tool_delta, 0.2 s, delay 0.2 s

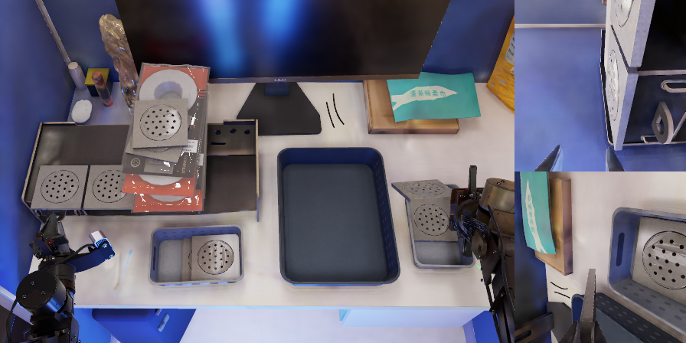R 376 840 439, 7 67 74, 4 74 -67, 9. L -388 857 394, -26 8 96, 1 100 -7, 29. Camera 1005, 0 86 51, 100 0 0

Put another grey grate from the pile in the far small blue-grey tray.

R524509503497507503491 L500500500500500500501
